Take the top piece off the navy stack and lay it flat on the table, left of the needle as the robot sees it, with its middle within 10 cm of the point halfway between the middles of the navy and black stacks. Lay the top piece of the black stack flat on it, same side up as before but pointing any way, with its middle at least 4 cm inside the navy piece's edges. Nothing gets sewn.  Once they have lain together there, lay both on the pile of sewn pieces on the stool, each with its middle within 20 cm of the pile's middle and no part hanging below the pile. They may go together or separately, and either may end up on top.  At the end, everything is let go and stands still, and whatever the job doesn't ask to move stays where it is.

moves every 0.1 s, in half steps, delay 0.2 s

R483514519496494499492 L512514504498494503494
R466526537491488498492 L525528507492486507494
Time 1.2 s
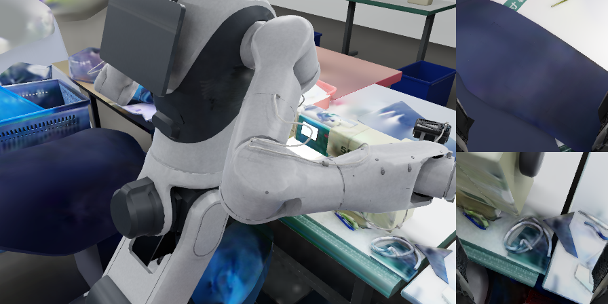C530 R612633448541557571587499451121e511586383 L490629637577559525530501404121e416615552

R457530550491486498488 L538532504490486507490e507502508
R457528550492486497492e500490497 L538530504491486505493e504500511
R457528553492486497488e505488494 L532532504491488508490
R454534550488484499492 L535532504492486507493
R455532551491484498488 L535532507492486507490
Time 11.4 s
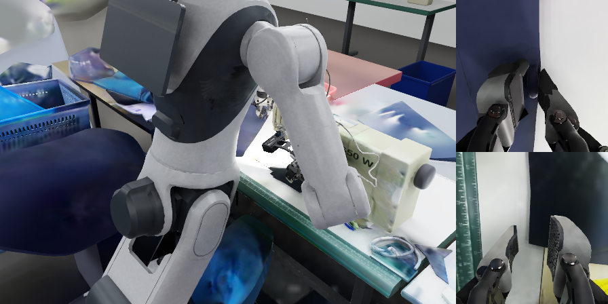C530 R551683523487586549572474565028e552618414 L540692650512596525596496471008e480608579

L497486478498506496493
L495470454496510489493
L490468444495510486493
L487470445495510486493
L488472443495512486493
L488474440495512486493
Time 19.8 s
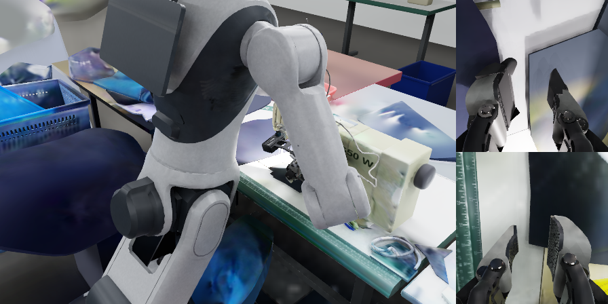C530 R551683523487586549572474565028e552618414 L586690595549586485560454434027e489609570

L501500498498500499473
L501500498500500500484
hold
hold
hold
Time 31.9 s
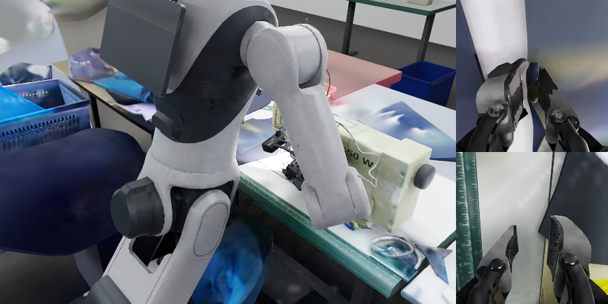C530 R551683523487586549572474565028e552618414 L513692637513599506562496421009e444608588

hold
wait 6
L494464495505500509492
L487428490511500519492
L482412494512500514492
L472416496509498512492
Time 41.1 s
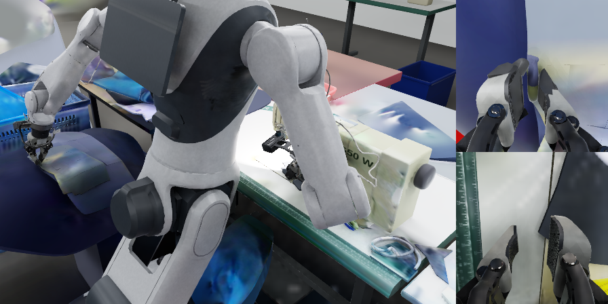C530 R551683523487586549572474565028e552618414 L326700574468595501569523569008e400583581

L485514483499498502492
L488510486
L490508490
L491508488
L493508490
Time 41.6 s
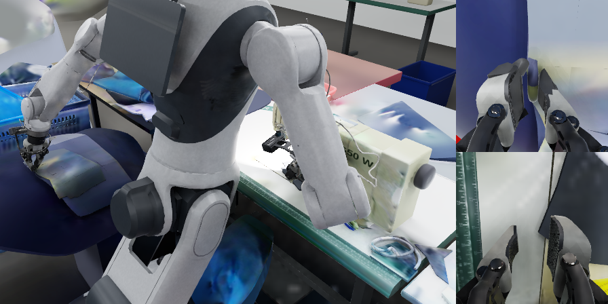C530 R551683523487586549572474565028e552618414 L322704571467594500568524569008e399588575

L493508490
L490506490
L495504491
L498500493
L499500494
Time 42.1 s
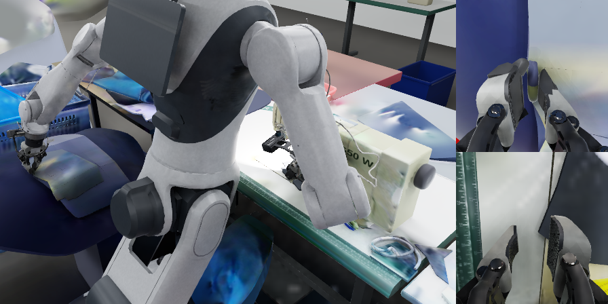C530 R551683523487586549572474565028e552618414 L320706569467594500568524569008e398591571

L499500494
hold
L498500496
hold
hold
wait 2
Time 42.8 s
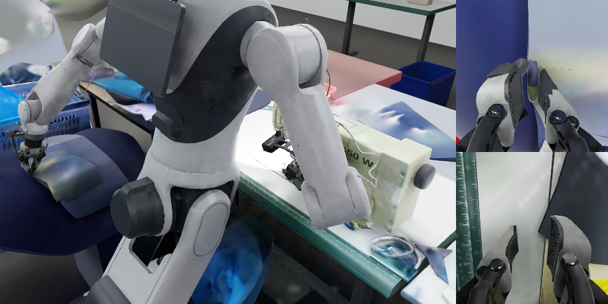C530 R551683523487586549572474565028e552618414 L320706569467594500568524569008e398591571

L500500500500498500526
L500500500500498500526
L500500500500500500521
L500500500500500500505
hold
hold
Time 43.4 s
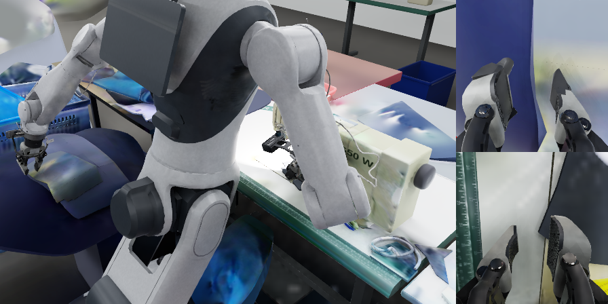C530 R551683523487586549572474565028e552618414 L320706569467594500568524570033e398591571

hold
L500460500500500500507
L500418500500500500507
L496398505
L502400501
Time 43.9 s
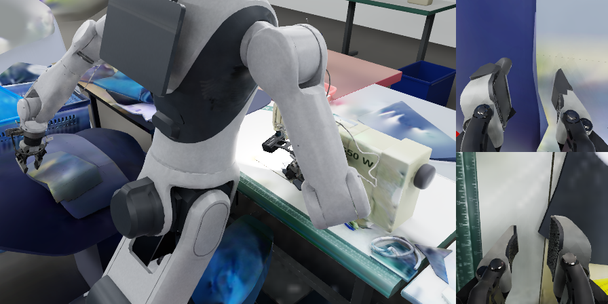C530 R551683523487586549572474565028e552618414 L320701568467594500568523569037e398588574

L501442498
L500480500
L504502498
L503502500
hold
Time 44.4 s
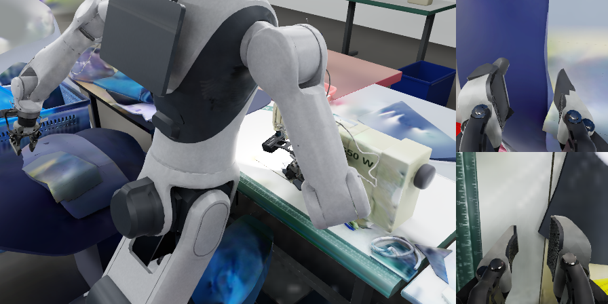C530 R551683523487586549572474565028e552618414 L320685569467594500568524570039e399575585

hold
hold
hold
hold
hold
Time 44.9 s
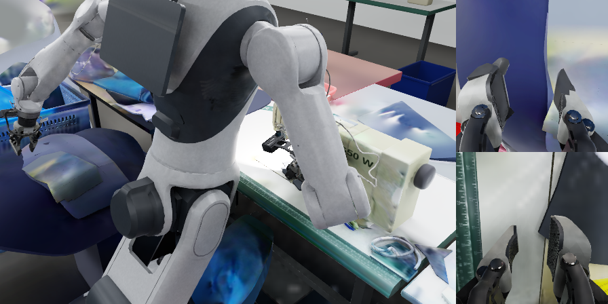C530 R551683523487586549572474565028e552618414 L320686569467594500568524570039e399575585

hold
hold
hold
hold
hold
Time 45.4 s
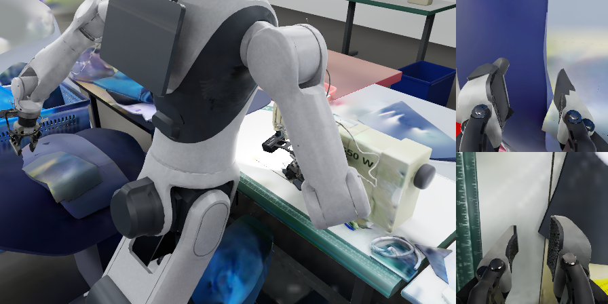C530 R551683523487586549572474565028e552618414 L320686569467594500568524570039e399575585

hold
hold
hold
hold
hold
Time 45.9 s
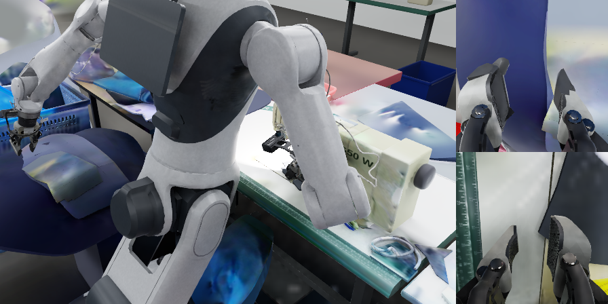C530 R551683523487586549572474565028e552618414 L320686569467594500568524570039e399575585

done
